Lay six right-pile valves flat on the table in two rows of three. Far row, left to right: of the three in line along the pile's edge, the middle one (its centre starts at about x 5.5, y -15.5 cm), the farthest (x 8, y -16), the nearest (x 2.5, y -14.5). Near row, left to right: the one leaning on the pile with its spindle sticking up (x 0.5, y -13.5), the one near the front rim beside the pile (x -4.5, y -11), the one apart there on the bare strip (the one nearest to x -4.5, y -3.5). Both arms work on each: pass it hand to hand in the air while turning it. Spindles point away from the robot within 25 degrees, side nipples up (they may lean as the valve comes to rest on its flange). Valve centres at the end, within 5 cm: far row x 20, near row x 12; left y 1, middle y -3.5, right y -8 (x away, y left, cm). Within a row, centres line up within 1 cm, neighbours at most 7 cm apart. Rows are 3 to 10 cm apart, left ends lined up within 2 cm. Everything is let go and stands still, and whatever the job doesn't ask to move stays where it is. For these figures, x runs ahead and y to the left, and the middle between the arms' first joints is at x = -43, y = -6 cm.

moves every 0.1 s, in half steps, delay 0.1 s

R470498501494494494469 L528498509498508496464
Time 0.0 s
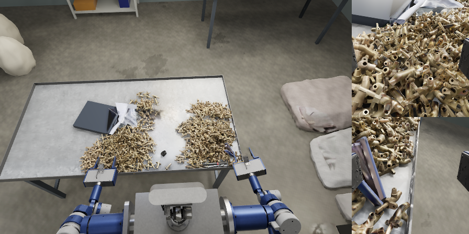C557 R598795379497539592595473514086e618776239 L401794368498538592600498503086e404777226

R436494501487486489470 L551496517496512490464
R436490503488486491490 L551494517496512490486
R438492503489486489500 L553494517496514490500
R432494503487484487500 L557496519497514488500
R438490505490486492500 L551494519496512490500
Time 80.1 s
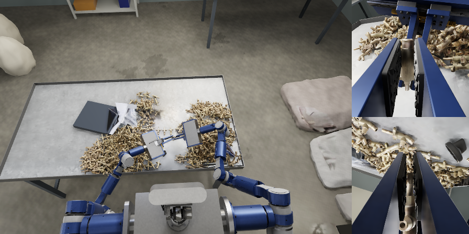C557 R496801403417555502519532407005e558761331 L496788399583526549542529414010e405786297

hold
hold
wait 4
L500500500500500500514
L500500500500500500512
hold
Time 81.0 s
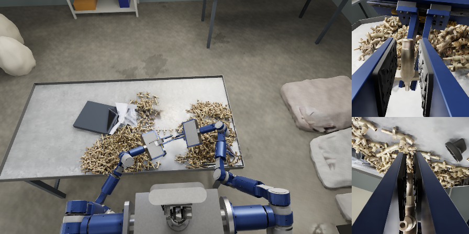C557 R496801403417555502519531407005e558761330 L496788399583526549542529414019e404786297

hold
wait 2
L488496493
L477492487
R500502506514498495496 L475496483498502500500
R500504510531496489496 L477496483498502502500
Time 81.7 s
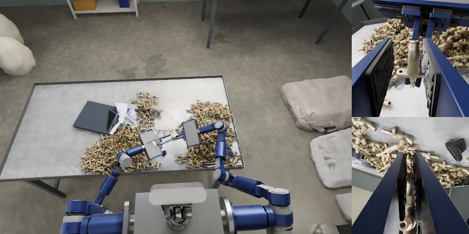C557 R496802403417556502520533408005e557761330 L493786398583526549542530414022e402786296

R500504510535494488496 L483500485494504504500
R498504510533494486496 L487506483490508505500
R498504510531494486496 L489508483490510507500
R497502512531494486496 L493510484488510509500
R499504512531494484496 L493508484488510509535
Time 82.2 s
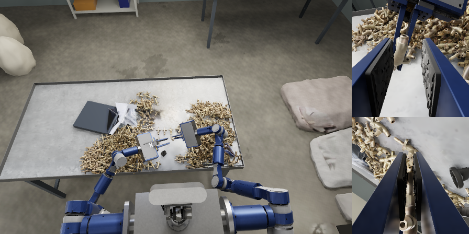C557 R495802406424563516531556423005e555766323 L489788393585534541535524409022e396785298

R500504510531494484496 L493508484488510509535
R498504510531494482496 L493508484488510509513
R498504510531492482496 L493508484488510509500
R499502512529492479496 L493508484488510509500
R499502512527492479496 L493508484488510509500
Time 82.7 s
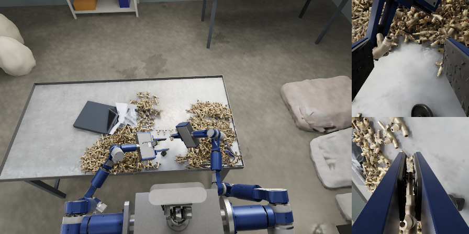C557 R495803409434568531546570445005e555769317 L487790388585545528524515404057e392780306

R499504512527492477496 L493508484488508509500
R499504512527492477496 L493508484488508509500
R500502510527492477496 L493508484488510509500
R500502510527492475496 L493508484488510509500
R499504512525490475496 L493508484488510509500
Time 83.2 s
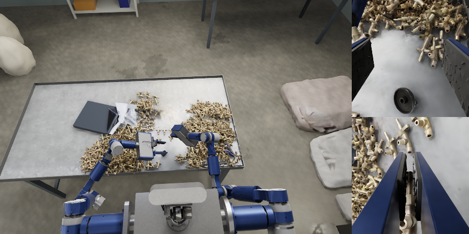C557 R494804412446572545565569468005e556772313 L485793383582556514514504401057e390775313

R501504512523490475496 L493508484488510509500
R501502512523492473496 L493506484488508509500
R499502512523492471496 L493508484489508511500
R499502512521492471496 L493508484489510511500
R499502512519492471496 L493508484488510509500
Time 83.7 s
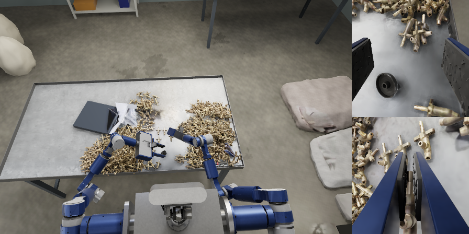C557 R494804415460572557583555489005e557773312 L483796378576565500506494400057e390770320

R499504512519490471496 L493506484488508509500
R499506512519490471496 L493506484487508511500
R500518510515492473496 L493508484487510511500
R500526508513494479496 L493508486490508509500
R500518504507498488496 L496502492494504506500
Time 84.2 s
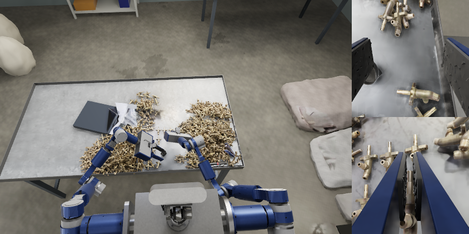C557 R495807418474570566595531504005e557772313 L481799374569571486499482402057e392765327

R500516502 L498502494496504504500
R500518502502498498496 L498502494496504504500
R500514502 L498502496
R500512500 L498502496498502502500
R500512500500500498496 L498502496496502502500
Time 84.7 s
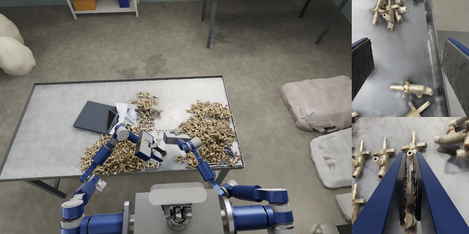C557 R494811419476569568596527506005e558773312 L480799372566573481496478403057e393763329

R500510500e492500494 L498500496
R500508502 L498500496498502502500
R500510500502500498496 L500502496
R500508500 L500502498498502502500
hold
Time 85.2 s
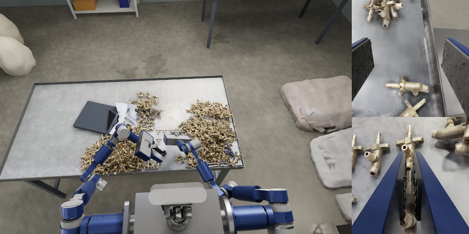C557 R495814419478569568597525506005e557773312 L479800371564573478495475403057e393762330

hold
hold
hold
R500504500
R500510498
R502510496
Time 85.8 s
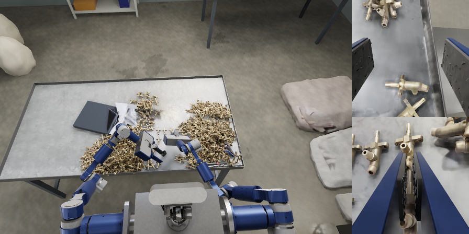C557 R495815419478569569597525506005e557773311 L479800371564574478495475403057e394762330

R502512496
R500508498
hold
R500500500500500500514
R500500500500500500514
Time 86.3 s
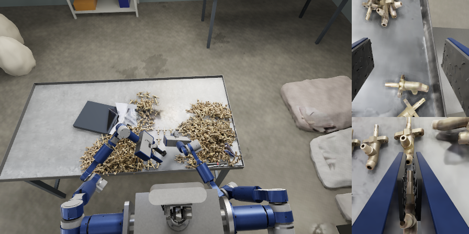C557 R494816418477569568597525506008e558774311 L479800371564574477495475403057e394762330

R500500500500500500506
hold
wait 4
R506474500
R510448500
R520442491502494502500 L519510511
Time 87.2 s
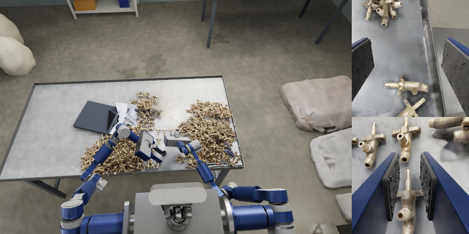C557 R495814418478570568597525506018e558774310 L479800371564574477495475403057e394761331

R531444482504488502500 L539520520
R525466485502492502500 L529512513
R529476477502488502500 L536506510
R538464466506482502500 L554508511
R538470464504482502500 L554508511
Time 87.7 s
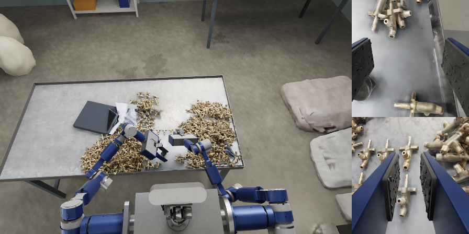C557 R502801413469567567595527518018e567778309 L488803374564574477495474404057e401760333

R538472464506480502532 L548506506
R540468460508478504532 L544508504
R542468462508480504510e565520483 L540510502
R542470462508480502500e565516483 L532512500
R540470460508480502500 L526514497
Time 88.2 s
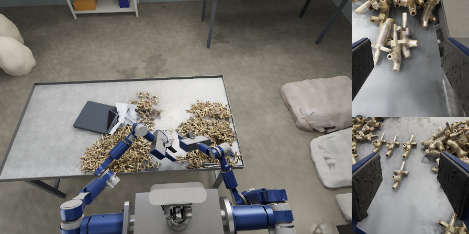C557 R512792403454561564588528537050e584784306 L500806375564573477494474404057e411759335

R538472464508482502500 L520514497
R523484479506490502500 L512510497
R519488485504492502500 L504504498
R521484481504490502500
R519484481504490502500
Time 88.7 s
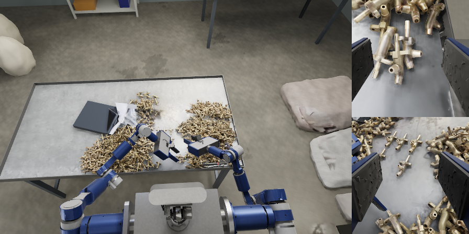C557 R519786395444556561582528550050e599786304 L504807376564574477494475403057e414759335

R515490485504492500500
R513492489504494500500
R510492491
R508494492502496500500
R506496494
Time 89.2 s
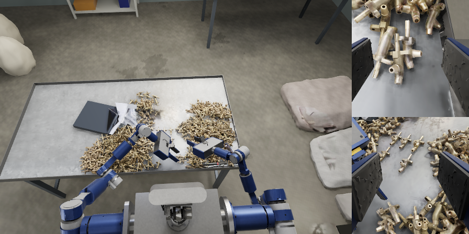C557 R523783392440554559579527556050e606785303 L504808376564574477494475403057e414759335

R506496494502496502500
R506494494
R508496494502498500500
R504498496
hold
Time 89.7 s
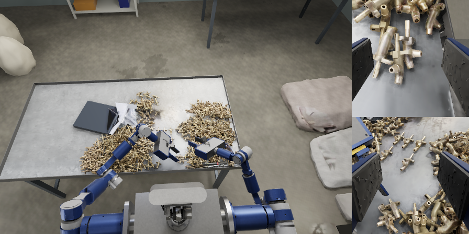C557 R525782390438552558577527558050e610785302 L504808376564574477494475403057e414759335

hold
hold
hold
L504500500500500500460
L508502500498500498460
L510502498498500496479
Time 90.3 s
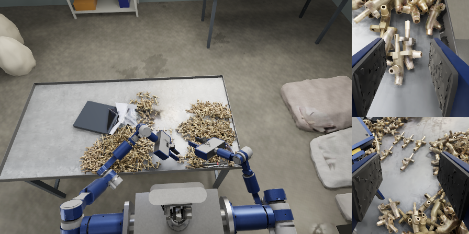C557 R525782390438552558577527558050e610785302 L504808376564573477494475403028e414759335

L510502498498500498492
L512504499
L512502501498500498500
L510502500
L508502498498500496500
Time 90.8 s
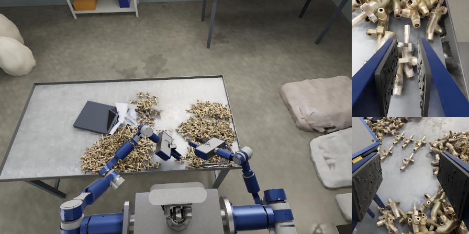C557 R525782390438552558577527558050e610785302 L507810375565572476494473404015e417759335

L510502498
L510504498498500498500
L508502498
L508502500498500498500
L510504500
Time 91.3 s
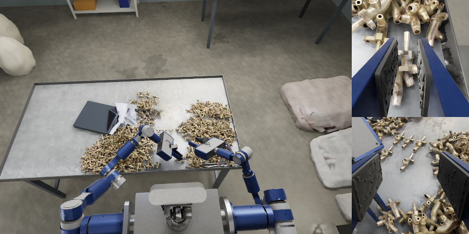C557 R525782390438552558577527558050e610785302 L509811375567570475493472404015e418759335

L510504498498500498500
L510502498
L510502498498500498500
L510504498
L508504498
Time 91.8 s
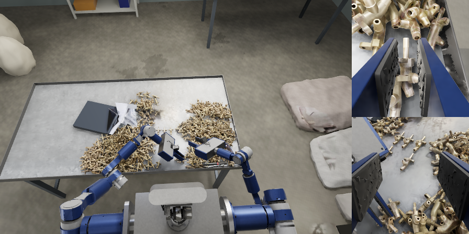C557 R525782390438552558577527558050e610785302 L512812374568568473493470405015e421758335

L508502498498500498500
L510504498
L508504498
L506502498
L508504498498500498500
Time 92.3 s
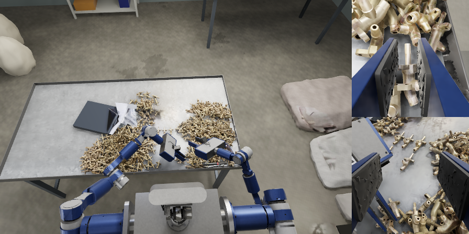C557 R525782390438552558577527558050e610785302 L514813374569567473492469405015e423758335

L508506498
L508506496
L508504496
L508506498
L508506498
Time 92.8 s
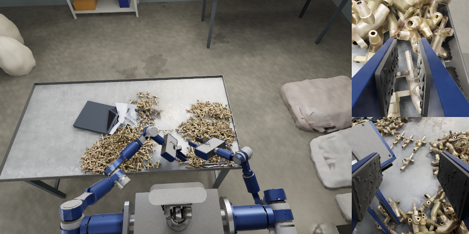C557 R525782390438552558577527558050e610785302 L516814373570566472492469405015e424757335

L506502498
L504504498
L506506498
L508506496
L508506496
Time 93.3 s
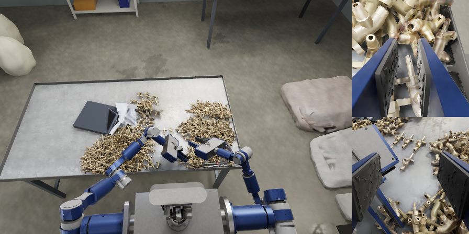C557 R525782390438552558577527558050e610785302 L518815373570566472492469405014e426757335

L506506498
L502504498500500500486
L500500500500500498486
L500500500
L500500500
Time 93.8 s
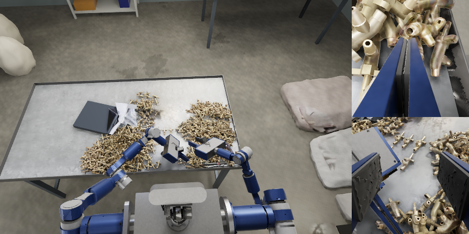C557 R525782390438552558577527558050e610785302 L519815373570566472492469405000e426757334

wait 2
R497516476505492488506 L486478505
R492532450507486474506 L471456511
R491538441507484472500 L465450516504496500500
R491536443509482472500 L463448520510494500500
R496522468505490484500 L477470511508496500500
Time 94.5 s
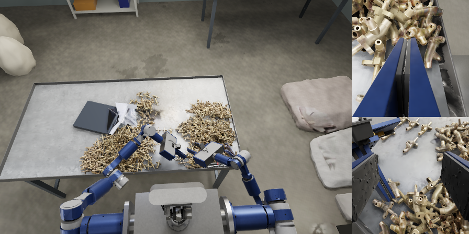C557 R523788381441559555573510567055e612785300 L514806375571566475493471404000e421759334

R495520470505492486500 L471478515512492501500
R494532452507486476500 L455470526520486499500
R494522466503488484500 L467484518514490499500
R493522470503488486500 L465486518516490501540
R494530454507484478500 L452476530524484501540
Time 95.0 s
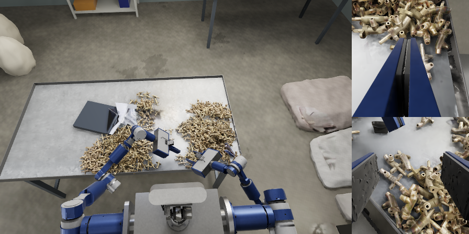C557 R522795371446566552566495575055e612785298 L505799380572568490502484401009e410764331

R496522466505490484500 L467482520518488501531
R493520476503492488500 L467488518514488503510
R491524476503490488500 L461484524518486501500
R493522476503490488500 L463484520518488501500
R497510488502496494500 L479494511510494500500
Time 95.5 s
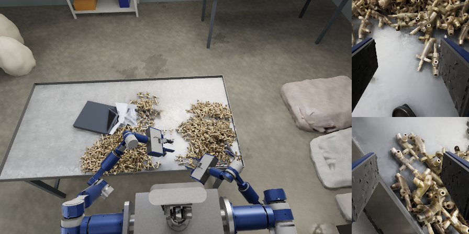C557 R520800363450571549556483581055e612785297 L495794387572569512514503401050e401769325

R494510498500498498500 L484494509508496500500
R494512500 L481490511510494500500
R494510500 L481490511508494500500
R496508502500498498500e502498508 L486494509506494500500
R496506500e503496512 L488496507506496502500
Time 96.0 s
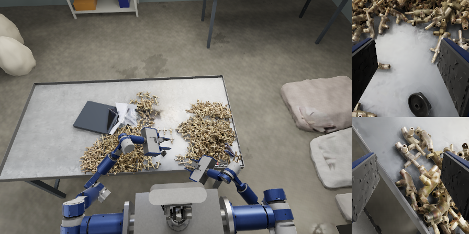C557 R519803362451572549554481582055e611785297 L490792390570568521519511402050e397771322

R496504500 L490496504504496502500
R496506500 L492496506504496500500
R498506502 L492496506
R498504500500500498500 L492496506504498500500
R498504500 L492496504
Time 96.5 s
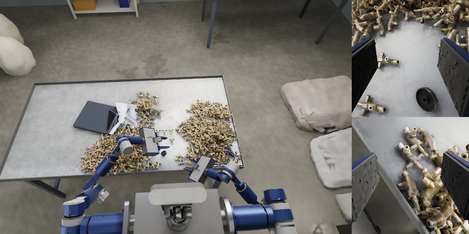C557 R518805362451573548553481582055e611785298 L488790391569567526522515404050e396772320

L496498502
hold
hold
hold
R479508513494500492463
R461518524487500483463
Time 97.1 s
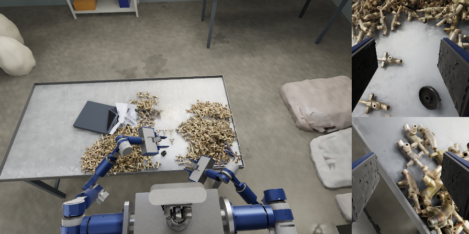C557 R518806362453574548553481583044e609785299 L487790391569567527523516404050e395772320

R459520526487500485486
R465514524491500490500
R477510515494500494500
R483512511496500498500
R485514511
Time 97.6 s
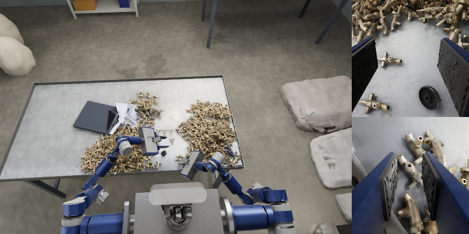C557 R509810368461583540551483584021e593784308 L487790391569567527523516404050e395772320

R490514509498500498500
R492512506
R496506504
R498506502
R496508504
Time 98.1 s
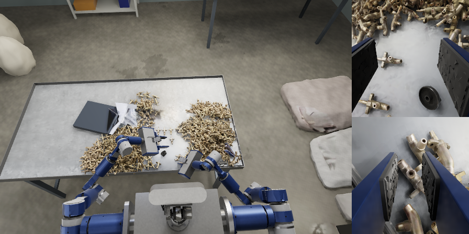C557 R507814369462584539551483584020e591783309 L487790391569567527523516404050e395772320

R496508504
R496508504
R496510504
R498506502
R500502500500500500480
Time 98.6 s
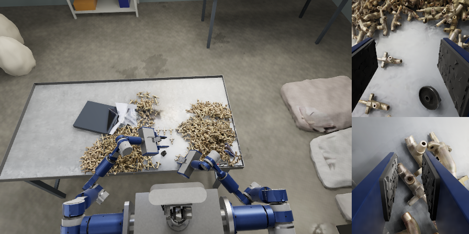C557 R506816371462584540551483584020e591783309 L487790391569567527523516404050e395772320

R500500500500500500480
R500500500500500500493
R500500500500500500493
R500500500500500500493
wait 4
R490492496 L494498500504498500500
R480482491 L488496497506496500500
R480468491498502500493 L486498497
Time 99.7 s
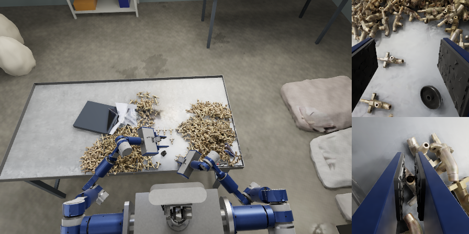C557 R505815370462584539551483584008e589783309 L486789392569566529524518404050e395773319

R484456495498504500493 L488498499504496500500
R478460499494510500493 L486496499506496500500
R470466501492516502493 L486498497504496500500
R458488500488522501493 L488496497504496500500
R450510500486526501493 L488496497
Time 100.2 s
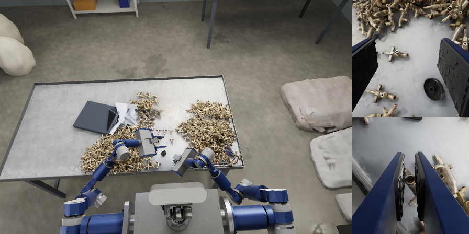C557 R498806369466586538559488580008e577780312 L483788391567565534527522406050e393775316

R454522498488522501493 L486496497504498502500
R462530498490518500493 L486496497506496502500
R478528499494512500493 L486498499
R490524500 L488498497504498500500
R498524500 L488496497504496500500
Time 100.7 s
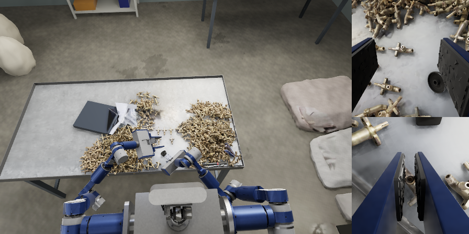C557 R489812369471589536572495570008e565777310 L479787391566564539529526408050e391776313

R500524498 L486496499504496500500
R500514498 L486496497504498500500
R500502500 L488498497504498500500
R502500502500502500514 L488496499504496502500
R500500500500500500512 L486496497504496502500
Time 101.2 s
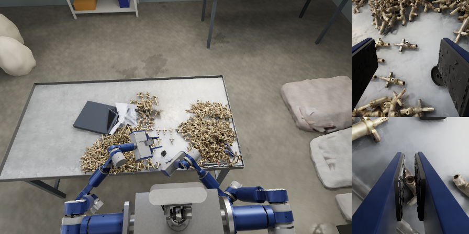C557 R488815369471589536572495569011e566778308 L476786390565563543532530410050e389777310

L486496499506496500500
L486498497
R506484494498498498500 L492500498
R511468489498496496500
R508468490496488492536
